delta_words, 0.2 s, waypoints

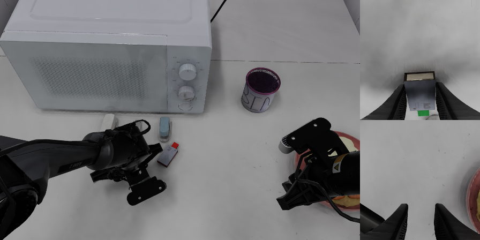R 223 531 225, -19 94 29, 86 1 51, 27. L -112 690 324, -16 95 26, -88 -2 -48, 30. Camera 708, 2 83 56, 100 -2 0

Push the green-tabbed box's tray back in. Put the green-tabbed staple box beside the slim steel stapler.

R right 0 tipaway 0 open 1 L right 4 away 6 tipaway 1 cw 1 close 6
